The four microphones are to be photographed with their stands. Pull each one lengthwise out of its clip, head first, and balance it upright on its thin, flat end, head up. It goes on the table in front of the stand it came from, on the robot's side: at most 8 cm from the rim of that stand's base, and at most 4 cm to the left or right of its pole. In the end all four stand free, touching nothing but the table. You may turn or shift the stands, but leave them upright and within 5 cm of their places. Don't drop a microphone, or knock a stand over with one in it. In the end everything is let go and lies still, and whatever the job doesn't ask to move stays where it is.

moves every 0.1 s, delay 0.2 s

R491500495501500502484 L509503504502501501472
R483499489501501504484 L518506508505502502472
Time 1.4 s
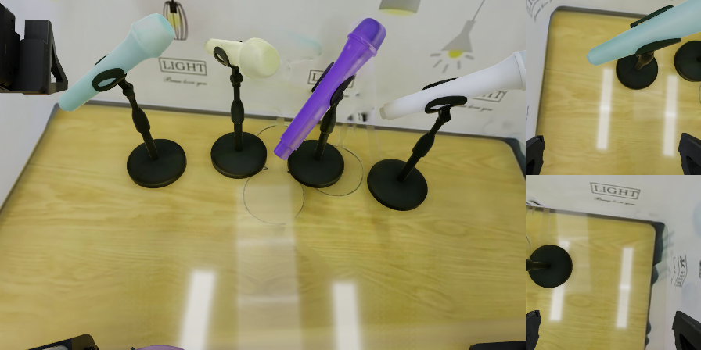C556 R615565327500589546600499503090 L437564318498587549600501504090

R465500480503502509491 L536511513511503502485
R452499472504503513500 L546510517517502502500
R438499474505505518500 L558510521524501502500
R430499482506507522500 L563510527530499501500
R427500498506510524500 L566511530533497500500
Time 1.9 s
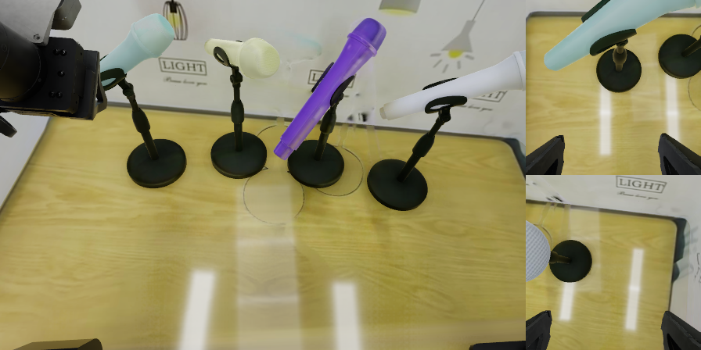C556 R600566320490587548599508506074 L454574320501584555600504492062

R428500510505513524500 L565509532535494498500
R432497524506517523500 L566504531537492497500
R434495532507518522500 L567500528538491496500
R437496542507520520500 L567497521537490495500
R438495548508520519500 L566496514536489493500
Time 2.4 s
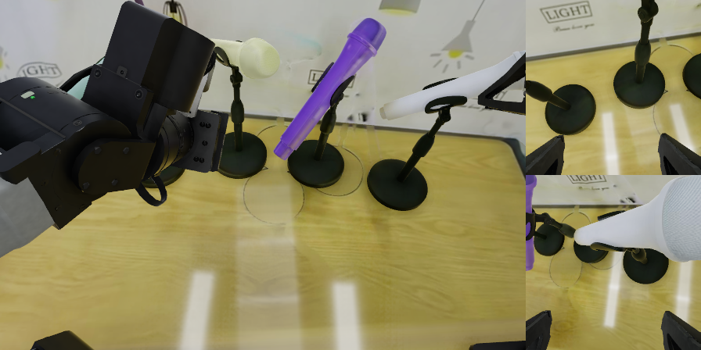C556 R569567320469580552594534504074 L486589324504564577598514483062

R444494550509520518500 L563493505535488491500
R448490549510519518500 L561492499534488489500
R459484542511516516500 L558495495532487487500
R468480535510513514500 L555499493530487486500
R482480523509510510500 L549505500526485485500
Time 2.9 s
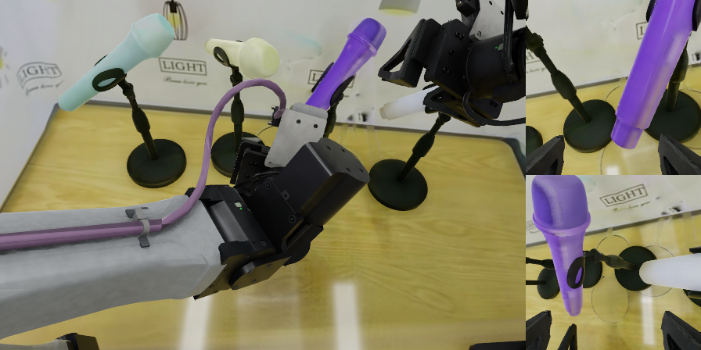C556 R546572334466573560587549490074 L516598323504534594597520488062

R491482515507507507500 L545506509524485484500
R497485509505505504500 L535503526522484482500
R499488507504503503500 L524503538519485483500
R499490506504503502500 L510499538515487486500
R499491505503502502500 L501495536512489488500
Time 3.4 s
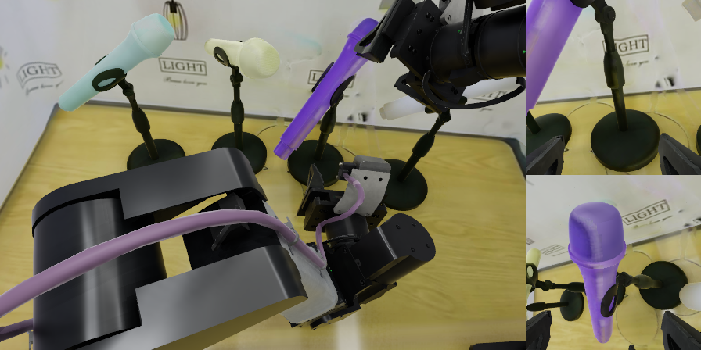C556 R542570339465567565582556486074 L536611326496510599599513503062

R499492504503502501500 L497490522509492491500
R499494502 L499489511506495494500
R499498501 L499492504504497497500
L500495503502498498500
L500497503
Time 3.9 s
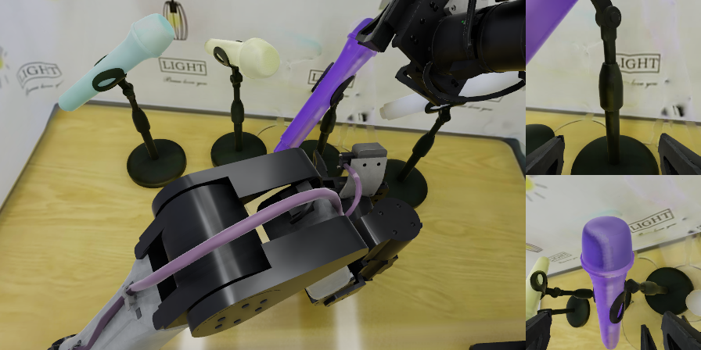C556 R542567340466564568581557486074 L536611334487501599599503513062

L501499503
L501500503
L500501502
L499502502
L498501502
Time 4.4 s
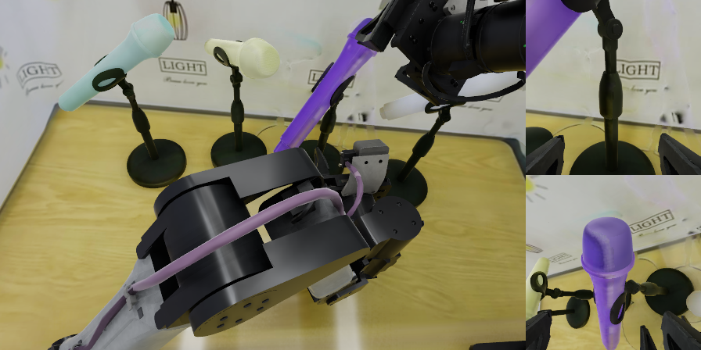C556 R541567340466565568581557486074 L536610334486500599599502514062

hold
hold
hold
hold
hold
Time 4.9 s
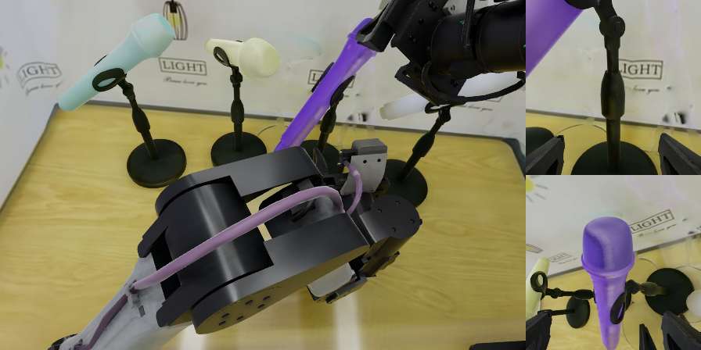C556 R541567340466565568581557486074 L536610335486500599599502514062

R497506505
R495511510
R491517516500500500493
R490520520500500500493
R489521522500499500493
R491522524
R493520522501499500495
R493517519
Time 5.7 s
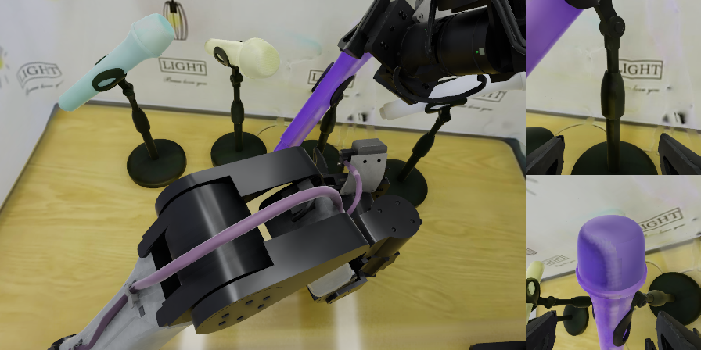C556 R536575348467565568581556486065 L536610335486500599599502514062

R495510512501498501488
R498506507500499501489
R501504503500499500494
R502503502
R502504502
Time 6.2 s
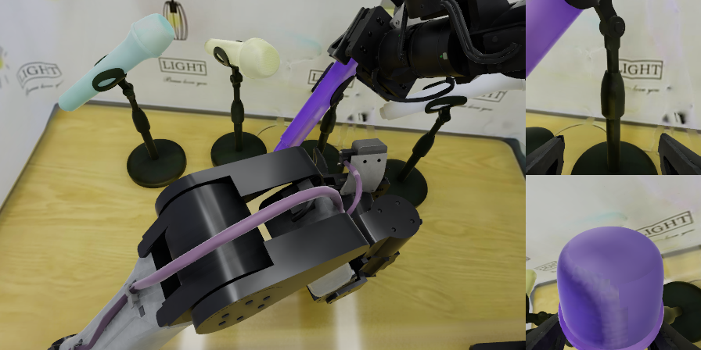C556 R534578351466564569581557487053 L536610335486500599599502514062

R503504502
R502504501
R502504500
R500503499499499500473
R500502499499499500473
